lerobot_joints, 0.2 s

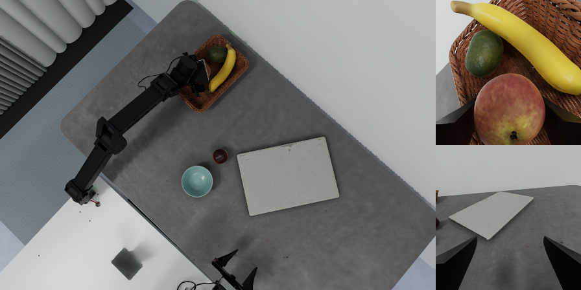R joints 1 1 1 -11 1 6, 240 -306 128, 98 -1 -21, -3 -100 -9, 88. L joints -2 150 137 -32 -1 39, 668 289 57, 68 0 -73, -47 -76 -44, 68. Camera 382 -54 1199, 9 8 -99, 67 -75 0
{"right_j1.pos": 0.8, "right_j2.pos": 1.0, "right_j3.pos": 1.1, "right_j4.pos": -10.9, "right_j5.pos": 1.1, "right_j6.pos": 5.7, "right_grip.pos": 100, "left_j1.pos": -2.0, "left_j2.pos": 150.0, "left_j3.pos": 136.7, "left_j4.pos": -32.3, "left_j5.pos": -0.8, "left_j6.pos": 39.3, "left_grip.pos": 77}

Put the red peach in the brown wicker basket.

{"right_j1.pos": 0.8, "right_j2.pos": 1.0, "right_j3.pos": 1.1, "right_j4.pos": -10.9, "right_j5.pos": 1.1, "right_j6.pos": 5.7, "right_grip.pos": 100, "left_j1.pos": -1.8, "left_j2.pos": 151.1, "left_j3.pos": 134.9, "left_j4.pos": -29.2, "left_j5.pos": -0.2, "left_j6.pos": 39.3, "left_grip.pos": 60}
